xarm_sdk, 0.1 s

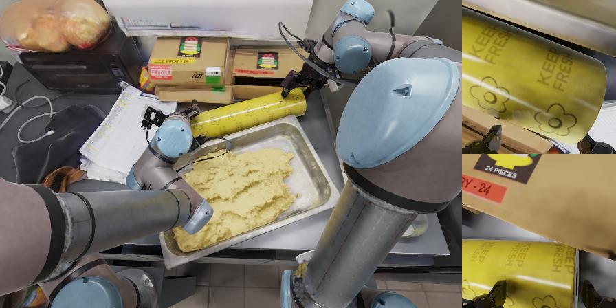R 634 -174 92, -11 33 -94, 30 -89 -35, 87. L 534 215 94, 67 22 -71, -53 81 -25, 86. Camera 81 2 769, 43 4 -90, 4 -100 -3
right.set_servo_cartesian([634.4, -174.3, 92.1, -159.6, 0.0, 18.7])
right.set_gripper_position(843)
left.set_servo_cartesian([533.6, 215.1, 94.3, -160.9, 41.3, -133.8])
left.set_gripper_position(837)

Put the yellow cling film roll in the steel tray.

right.set_servo_cartesian([632.5, -170.1, 90.2, -159.7, 0.1, 18.9])
right.set_gripper_position(848)
left.set_servo_cartesian([534.3, 212.3, 91.9, -161.2, 41.3, -134.0])
left.set_gripper_position(833)
